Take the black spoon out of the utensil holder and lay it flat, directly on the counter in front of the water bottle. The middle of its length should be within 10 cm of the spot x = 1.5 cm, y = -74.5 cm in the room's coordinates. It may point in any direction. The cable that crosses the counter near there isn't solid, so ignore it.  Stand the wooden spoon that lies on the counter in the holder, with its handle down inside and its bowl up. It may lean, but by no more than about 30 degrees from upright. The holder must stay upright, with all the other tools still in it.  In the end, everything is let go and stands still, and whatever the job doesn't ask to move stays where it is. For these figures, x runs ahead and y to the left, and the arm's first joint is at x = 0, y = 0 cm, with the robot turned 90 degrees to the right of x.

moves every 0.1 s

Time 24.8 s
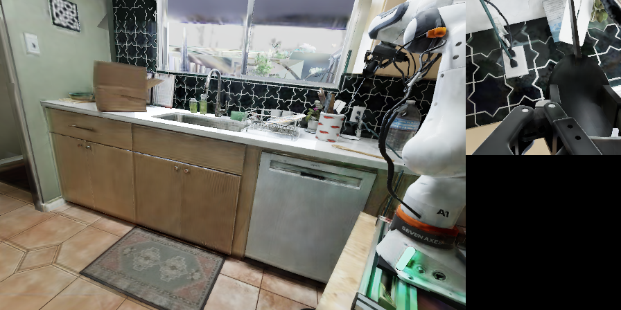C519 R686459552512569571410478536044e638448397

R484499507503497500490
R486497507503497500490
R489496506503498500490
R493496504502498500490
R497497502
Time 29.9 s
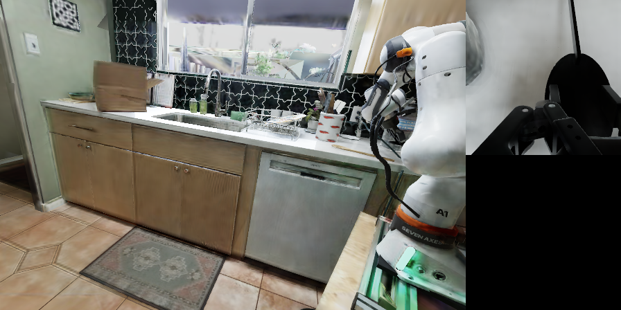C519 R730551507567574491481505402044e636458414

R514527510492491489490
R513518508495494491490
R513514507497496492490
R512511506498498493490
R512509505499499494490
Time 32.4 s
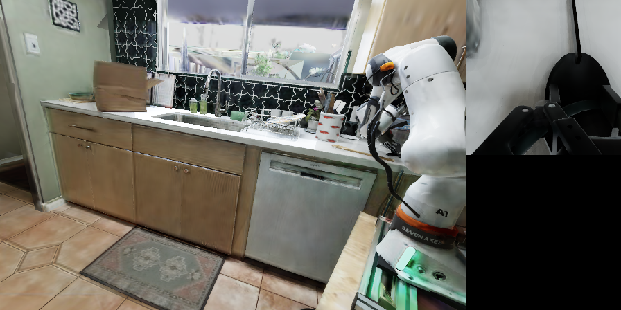C519 R735565510575565492490499401044e634467424

R498501500500500501531
R498501500500500501531
R498500501500500501524
R498498501500500501516
R499496501500500500508
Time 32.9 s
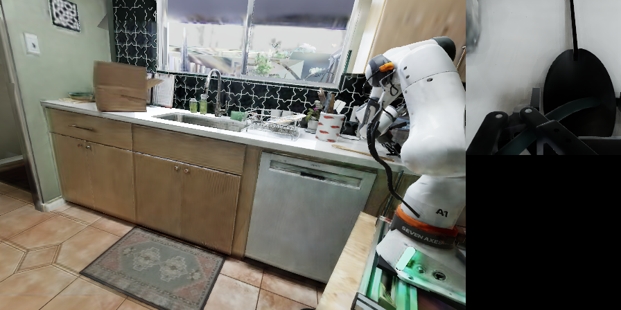C519 R734566510575565492490499400076e634467424

R499496500
R499497499
R499498498
R499498498
R499498498
R499498498
R499498498
R499498498
R499499498
R499499498
R499499498
R499500498
R499500498
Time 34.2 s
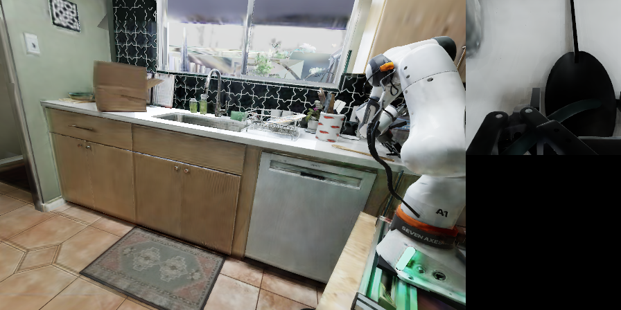C519 R734565510575565492490499401075e634467424

hold
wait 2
R497490500
R495479500
R488460501501501502500
R481446502501502503500
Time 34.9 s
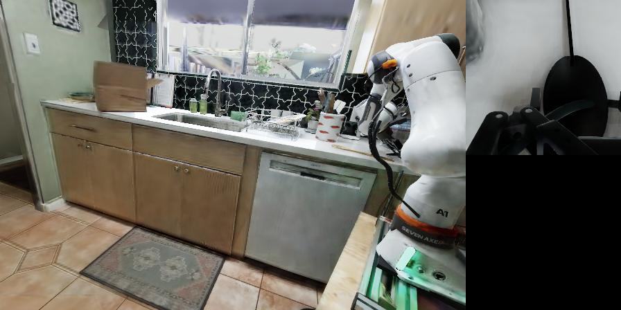C519 R732559510575565491489499401075e634464421

R470452504503505507500
R460466505504508510500
R456482506505509512500
R454493507505511513500
R454498508505512513500
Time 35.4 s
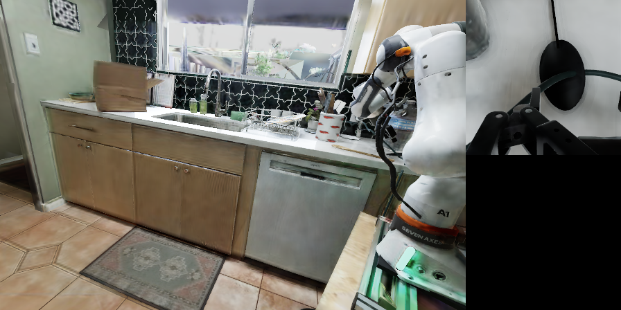C519 R719547511567573488480502402075e633458414

R459500509505511512500
R459499510506512512506
R457498510506513512506
R459498510506513512505
R457497511507514512500
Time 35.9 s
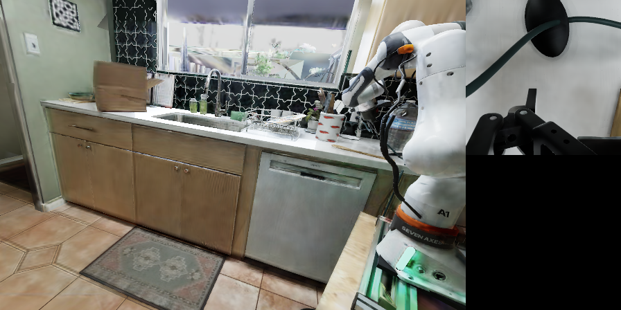C519 R701545513551585484466503406082e632457413

R456497511507515512500
R459498511507514511500
R457498511507514512500
R456498512507515512500
R458499511506514511500
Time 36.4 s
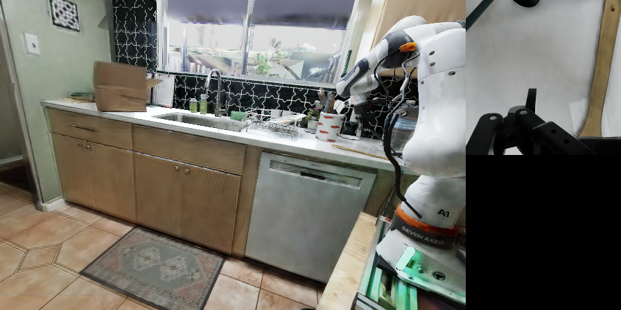C519 R685544515536592483453502412082e632457412

R462498511506513510506
R466499511506512509506
R471500510505511508505
R476501509504510507500
R481502508503509506500
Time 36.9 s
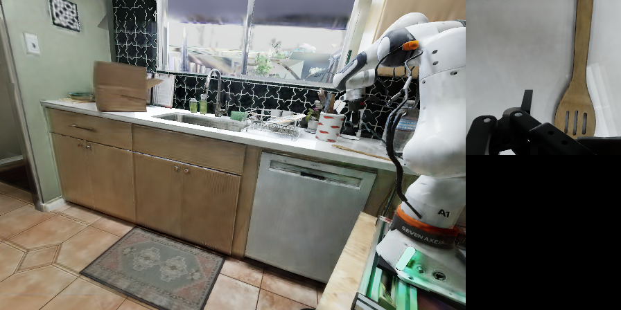C519 R672542517523596485443501418088e631456411

R488503507503508504500
R491503507503507503500
R491503507502506503500
R490503507502506503500
R490502507502506503500
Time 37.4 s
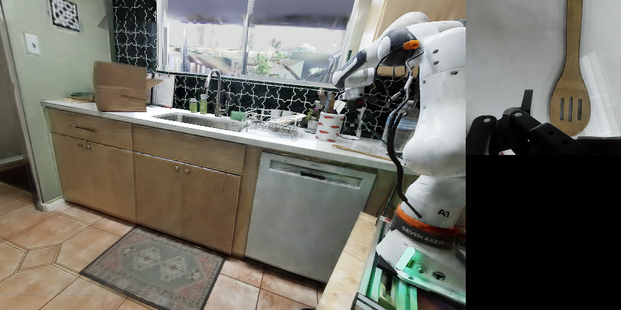C519 R667542518518597486439499420088e631456411

R490502507503507503500
R491502507503506503500
R493503507502506502500
R496503506502505502500
R498504506501504501500
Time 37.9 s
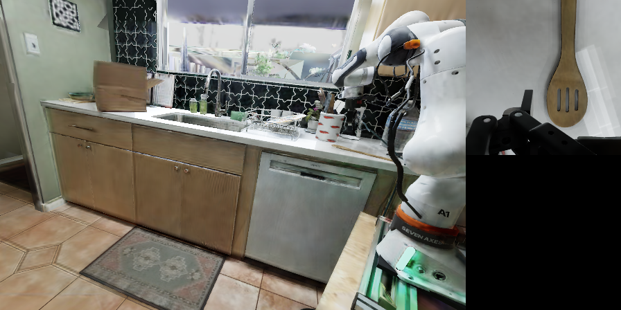C519 R665541518515598487437499422088e631456410

R499504505501504501500
R499504506501504501500
R500504506501504501500
R501504506501503500500
R503504505
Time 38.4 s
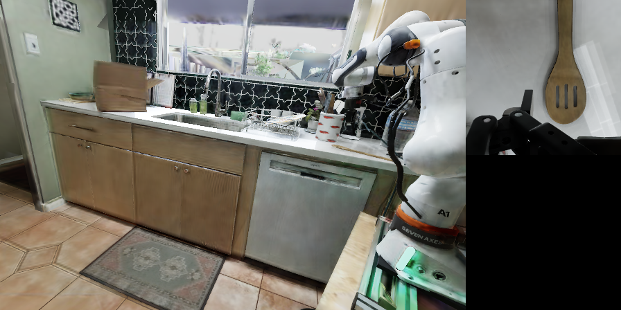C519 R664541518514598487435499424088e631456411

R504504505
R504503505
R504503504
R503501503
R501500502
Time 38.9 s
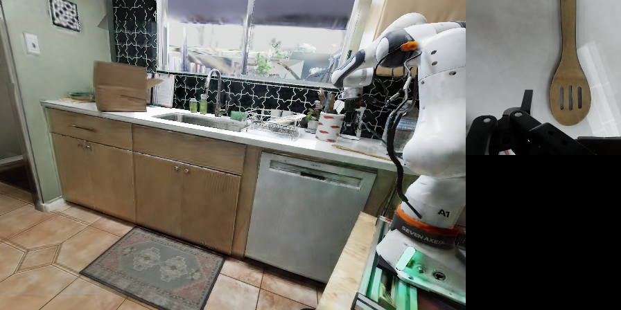C519 R665542519514598486434499424088e631457412

hold
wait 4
R496510501500498500500
R493519502500497500500
R488533504500495500500
R484544504500494501500
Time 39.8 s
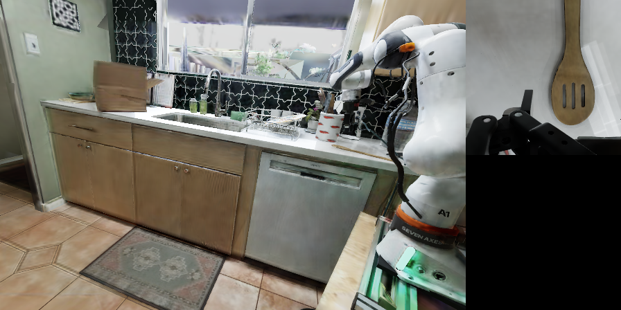C519 R664545521515598487435500424088e630457413

R485543503500494501500
R487540502500494501500
R490534501500495501500
R492525499500495501500
R494521498500496501500
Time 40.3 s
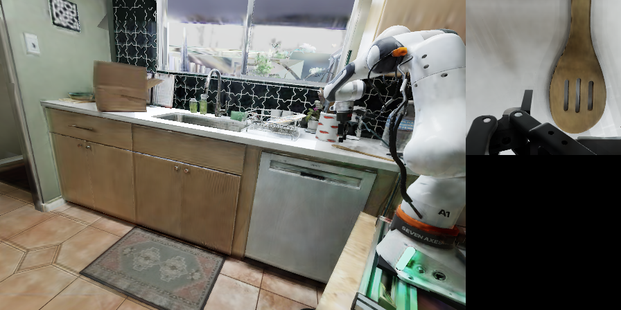C519 R660560523516598487438500421088e628461417

R495518498501496501500
R495517498501497501500
R495514497500497502500
R495512497500497502500
R496512497500497501500
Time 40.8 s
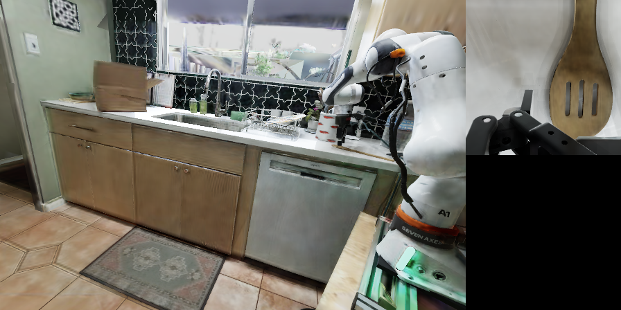C519 R660564523516598488439500421088e627462418

R496512498
R496514497
R496513497
R496510497
R496507497
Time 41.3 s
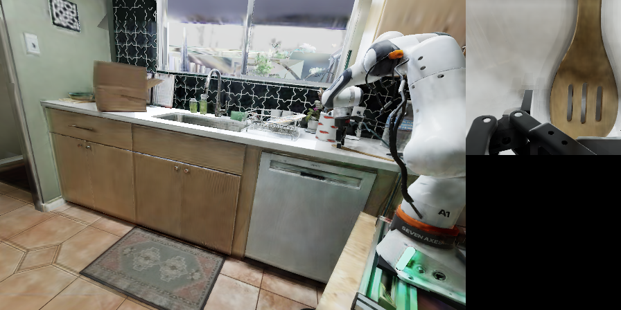C519 R660567523516598488439500421088e627462419

R496505498
R496504498
R497503497
R498502497
R499500498
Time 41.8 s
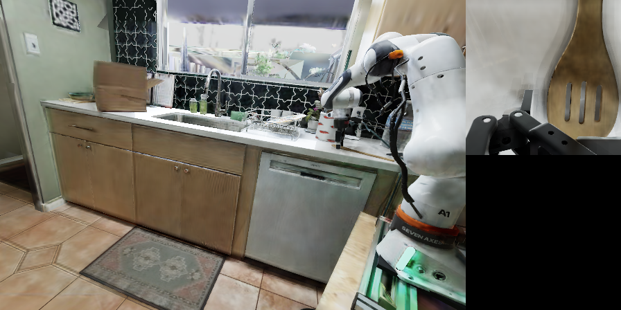C519 R659569522516598488441500419088e627462419

R500498498
R500497498
R500497498
R499498499
hold
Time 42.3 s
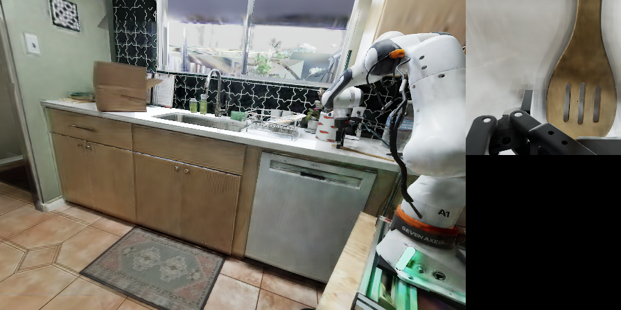C519 R659568522515598488441500419088e627462418

hold
hold
R500501500500500500460
R501500500500500500460
R501500500500500500460
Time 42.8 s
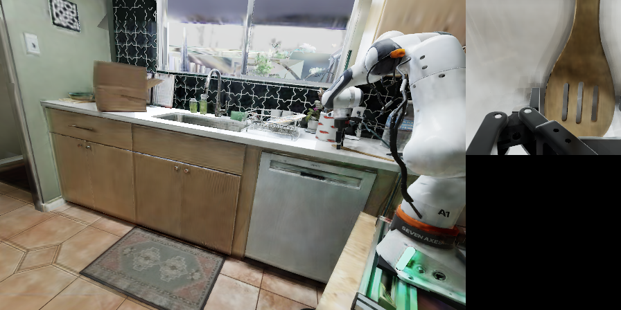C519 R658568522515598488441499419076e627462418

R501500500500500500460
R501501500500500500460
R501502500500500500460
R501502500500500500460
R501502500500500500460
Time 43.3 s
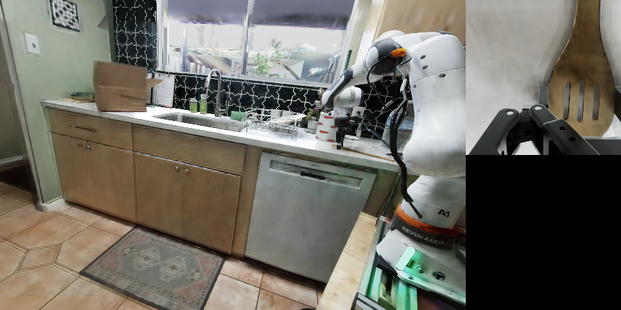C519 R658568522515598488441499419063e628462418

R501502501
R501502500
R501502500
R501502500
R501502500
R501502500
R501502500
R501502500
R501502500
R501502500
R501502500
R501502500
R502490504
R502479507501501500490
R504457512504502502490
R504436515507503504490
R502423513513506507490
R501418508516508510490
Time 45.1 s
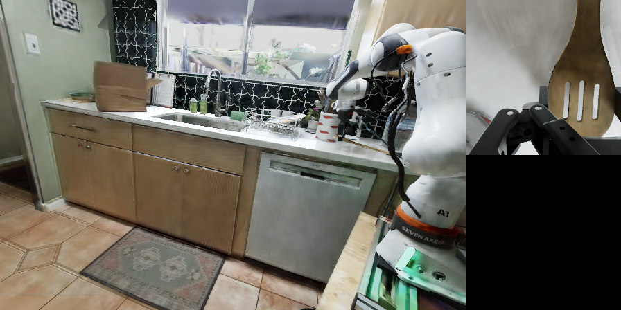C519 R660554528511599499438506421063e630458414

R500419504519509512490
R499424502521509512490
R499429501521510512490
R497433500521510513490
R496434500521511513490
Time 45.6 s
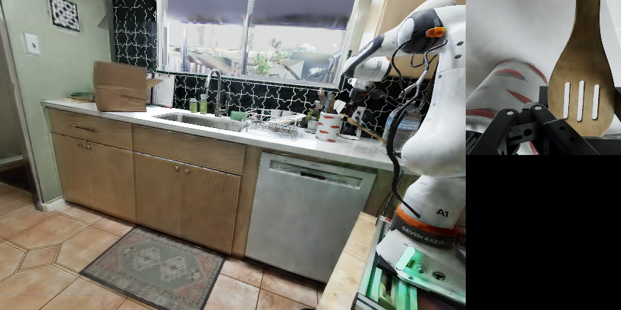C519 R662525532497596526429517431063e636449398

R497435501522511513490
R497435501522511513490
R497435501521510514490
R497434501521510514490
R498434502521510514490
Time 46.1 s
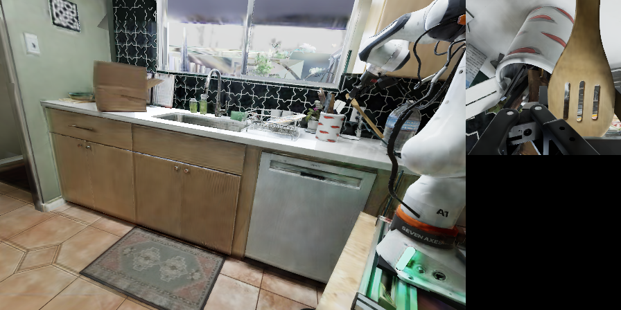C519 R662500535488583555419524446063e640444384

R497434502521510514490
R496435502521510514490
R495435503521509514490
R493435504521509514490
R493435506521508514490
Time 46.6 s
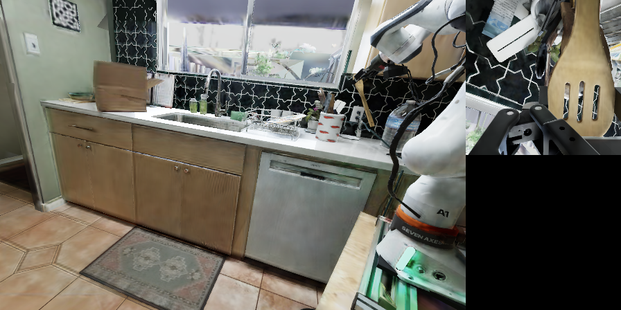C519 R664475538485560578409523465063e642442375

R493436509521508513490
R495442520522507513490
R498447531522507512490
R501462542518506510490
R502471551515505507490
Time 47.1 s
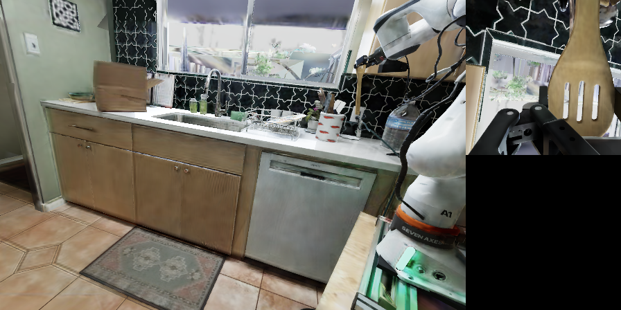C519 R665456544486534593403513481063e643442375

R502478556513504504490
R501482559511503502490
R499483557510503500490
R497483553509502499490
R495483546508500499490
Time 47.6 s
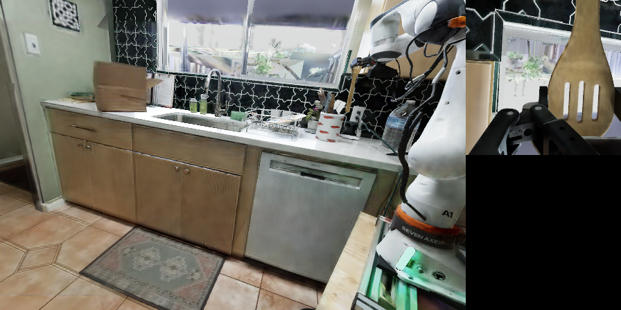C519 R668455558491523597401508489063e636446390

R495483539507499498490
R495483533506499498490
R493482528505498498490
R491482525505497499490
R490483523505496499490
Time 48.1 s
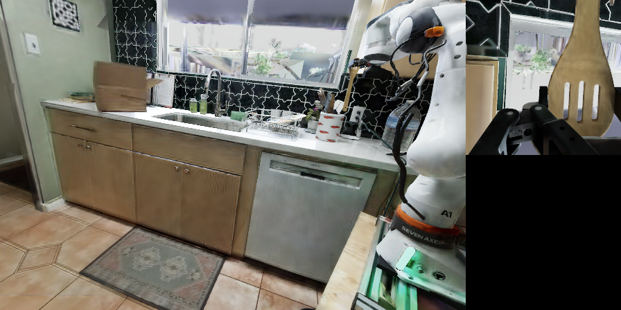C519 R670455566495519598401507493063e633449399

R490484522505496499490
R489485522505496498490
R488485521504496498490
R486486518504495498490
R486486515503495498490
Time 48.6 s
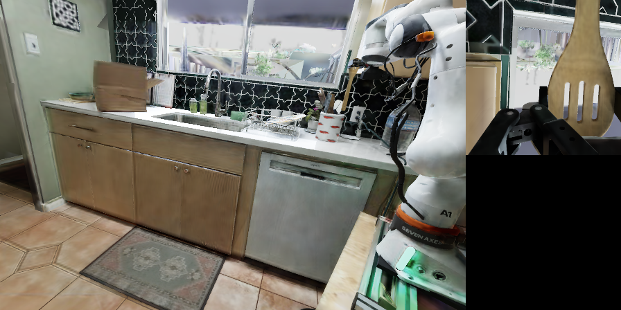C519 R671454569496516599400507495063e632451403

R485486513503495498490
R485485511503495498490
R485485511503494498490
R485486510502494498490
R489488509502496498490
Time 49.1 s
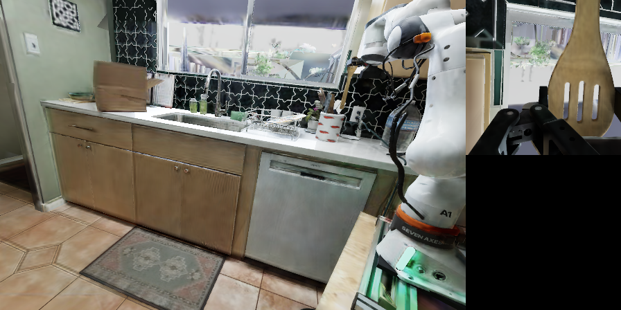C519 R669453571493515599401507492063e632451404

R493493506501498498490
R497497504
R499500502
hold
hold
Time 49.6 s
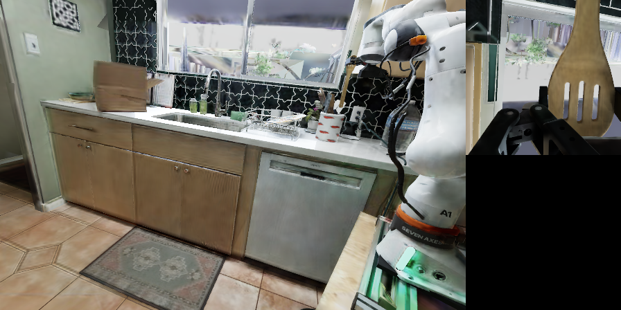C519 R668451573492514599401510490063e632453406

hold
R499500498
R499500498
R498500498
R499500498
R499501498
R500501498
R500501498
R500501498
R500501498
R500501498
R500501498
R500501498
R499510498
R499519499
R499528500499500501490
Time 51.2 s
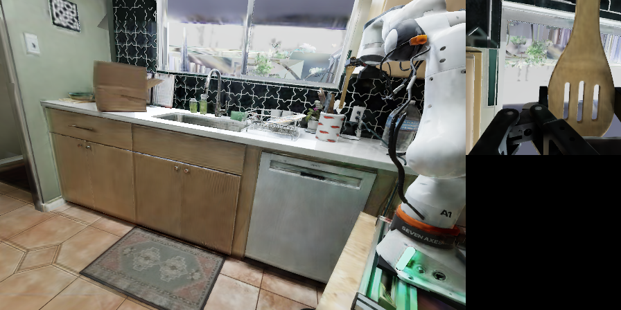C519 R668454572492515599401509490063e632452405

R500532501
R502533503499500501490
R504534505500500502490
R507537507500499503490
R509544509501499505490
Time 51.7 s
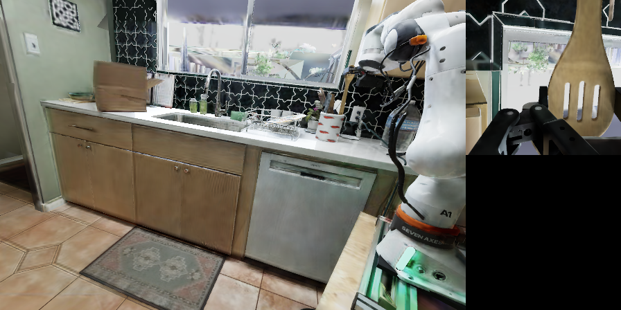C519 R669465572492517598401504491063e632453406

R512550510502499507490
R515551510503500507490
R514538509503500505490
R512536509503500504490
R510536510503500504490
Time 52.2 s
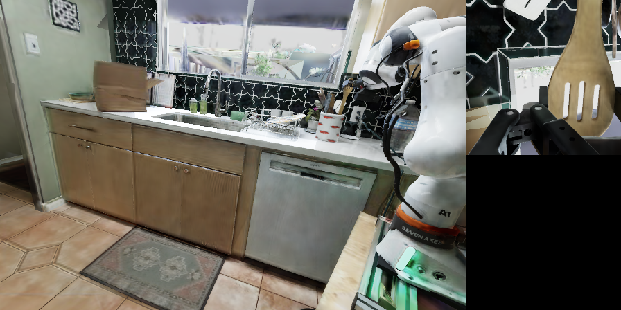C519 R673482573490516598401496491063e632455409

R508529509503500503490
R505531512501500501490
R503529513
R501528514500500499490
R502520512
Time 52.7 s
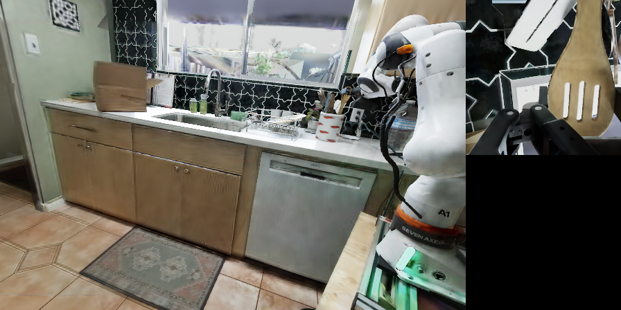C519 R674494575489518598401492490063e632457413

R503517512
R503514512501500499490
R504513512
R504512512
R505511512501501499490
